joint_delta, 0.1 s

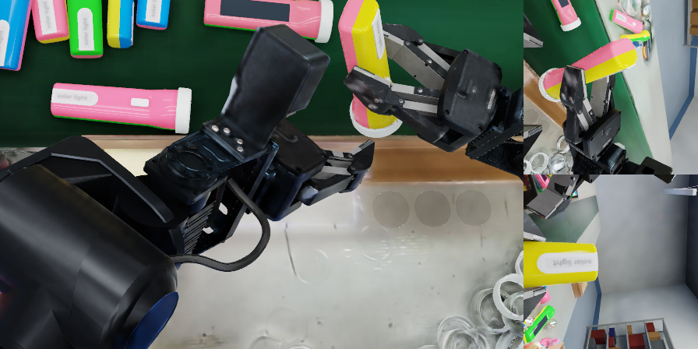R joints 4 -30 26 -102 -31 -3 36, 405 -24 258, 43 90 2, 90 -42 -13, 43. L joints 7 24 -13 -142 42 71 -6, 336 20 264, 45 -72 -53, -71 -65 28, 73. Camera 157 205 868, 21 -19 -96, -5 -98 19

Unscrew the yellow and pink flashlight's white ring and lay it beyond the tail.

R545535488477467448485457 L500500500500500500500499
